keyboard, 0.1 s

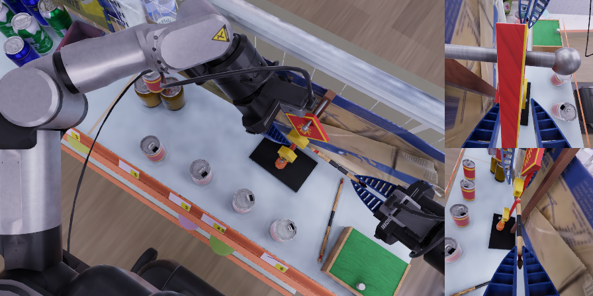R 268 621 119, -49 56 67, 58 -36 73, 7. L 136 615 222, 60 71 -36, -52 0 -86, 39. Camera 843, 0 96 29, 100 0 0

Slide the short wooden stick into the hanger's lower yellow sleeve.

R> x7
